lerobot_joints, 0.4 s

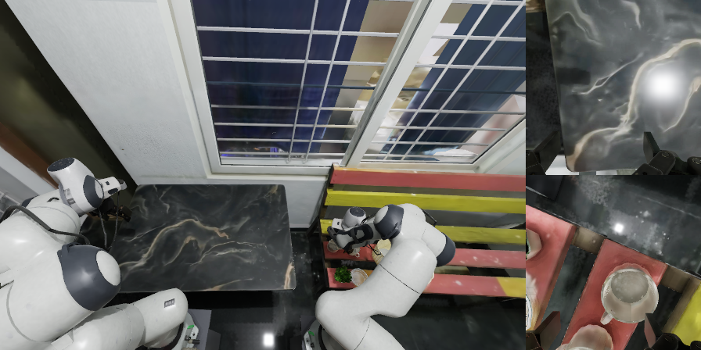R joints -39 53 11 -117 -50 161 -96, 459 -503 -165, -8 -5 -100, 92 38 -10, 88. L joints 26 -14 12 -139 4 125 34, 357 587 246, 0 -1 -100, 1 -100 1, 87. Camera -47 -20 1081, 64 0 -77, 4 -100 3
{"right_j1.pos": -38.5, "right_j2.pos": 52.7, "right_j3.pos": 11.1, "right_j4.pos": -117.3, "right_j5.pos": -50.1, "right_j6.pos": 161.1, "right_j7.pos": -95.8, "right_grip.pos": 100, "left_j1.pos": 25.8, "left_j2.pos": -14.2, "left_j3.pos": 12.1, "left_j4.pos": -139.2, "left_j5.pos": 4.2, "left_j6.pos": 124.6, "left_j7.pos": 34.4, "left_grip.pos": 100}

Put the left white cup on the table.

{"right_j1.pos": -39.6, "right_j2.pos": 53.0, "right_j3.pos": 11.5, "right_j4.pos": -118.8, "right_j5.pos": -50.0, "right_j6.pos": 165.6, "right_j7.pos": -95.1, "right_grip.pos": 100, "left_j1.pos": 25.8, "left_j2.pos": -14.2, "left_j3.pos": 12.1, "left_j4.pos": -139.2, "left_j5.pos": 4.2, "left_j6.pos": 124.6, "left_j7.pos": 34.4, "left_grip.pos": 100}
